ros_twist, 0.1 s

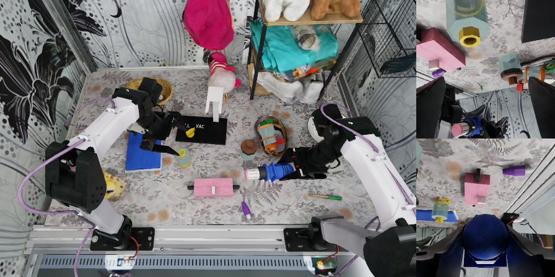R 166 -192 164, -1 36 -93, -99 -13 -4, 42. L 292 130 133, 4 -32 -95, 96 -26 13, 90. Camera -117 6 852, 50 3 -86, 1 -100 -3

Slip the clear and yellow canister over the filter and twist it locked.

right_twist: {linear: {x: -0.008, y: 0.006, z: 0.000}, angular: {x: 0.00, y: 0.00, z: 0.03}}
right_gripper: {position: 0.000}
left_twist: {linear: {x: -0.004, y: -0.003, z: -0.033}, angular: {x: 0.02, y: -0.01, z: 0.01}}
left_gripper: {position: 0.090}
